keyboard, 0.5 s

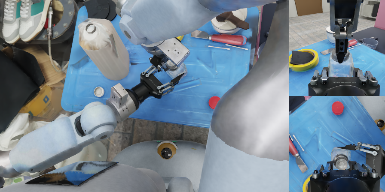R -124 769 249, 0 100 1, -71 1 -70, 40. L -120 819 248, 66 47 59, 66 0 -75, 54. Camera 1333, -26 95 19, 96 26 0

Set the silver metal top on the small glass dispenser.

R> r1 w1 q1 z22 L> z39
